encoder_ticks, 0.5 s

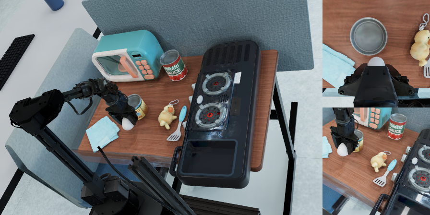R joints 20 5 35 0 49 16, 247 93 55, -1 0 -100, 5 -100 0, 38. Camera -172 -512 743, 48 52 -71, 34 -85 -40
2280,2105,2447,2052,2600,2233,38

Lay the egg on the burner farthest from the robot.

2280,2097,2441,2047,2609,2231,31
